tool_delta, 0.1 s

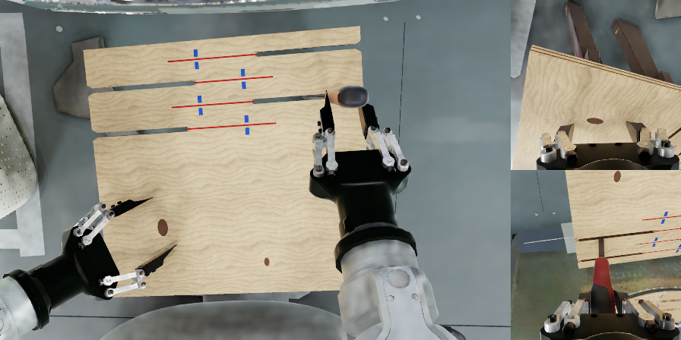R 12 641 -14, -15 70 70, -99 -14 -7, 29. L -214 732 -174, 58 76 29, -44 -1 90, 66. Camera 954, -12 98 -14, 99 12 0

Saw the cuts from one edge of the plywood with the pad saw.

R503523504499500501471 L518498503501504499499
